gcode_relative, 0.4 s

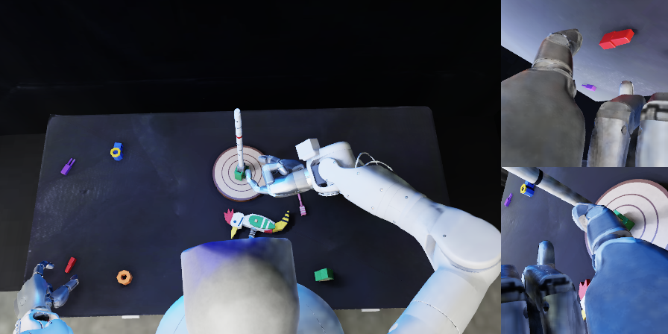R 478 -17 182, 65 72 -25, 74 -67 1, 34, tips -49 -72 202, -46 -116 202, -26 -75 100, -5 -78 94, 13 -85 83. L 227 487 54, 46 -19 -87, 37 93 -1, 60, tips -50 63 199, -51 134 200, -25 76 99, -4 79 94, 15 84 84. Camera 67 -8 1231, 36 0 -93, -1 -100 -1

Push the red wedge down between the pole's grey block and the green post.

T1 G91 G1 X-1.2 Y-0.1 Z0.3 A0.0 B0.0 C0.0 S36.5
T2 G91 G1 X-0.2 Y0.6 Z-4.7 A0.0 B0.1 C0.1 S59.6
